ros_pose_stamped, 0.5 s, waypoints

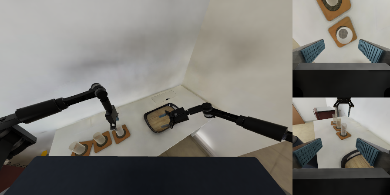R 463 -113 252, -7 88 -48, 100 8 0, 83. L 463 250 198, 1 0 -100, 100 9 1, 83. Base. Camera 109 -2 844, 74 0 -68, 0 -100 0
right_pose: {position: {x: 0.4626, y: -0.1131, z: 0.2521}, orientation: {x: -0.584, y: -0.630, z: -0.348, w: 0.376}}
right_gripper: {position: 0.0825}
left_pose: {position: {x: 0.4633, y: 0.2500, z: 0.1977}, orientation: {x: 0.674, y: 0.739, z: 0.002, w: 0.004}}
left_gripper: {position: 0.0833}
base: {forward: 0.0000, left: 0.0000, turn_left: 0.000}

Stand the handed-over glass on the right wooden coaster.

right_pose: {position: {x: 0.4625, y: -0.1131, z: 0.2518}, orientation: {x: -0.584, y: -0.630, z: -0.348, w: 0.375}}
right_gripper: {position: 0.0844}
left_pose: {position: {x: 0.4591, y: 0.2476, z: 0.2099}, orientation: {x: 0.674, y: 0.739, z: 0.002, w: 0.004}}
left_gripper: {position: 0.0844}
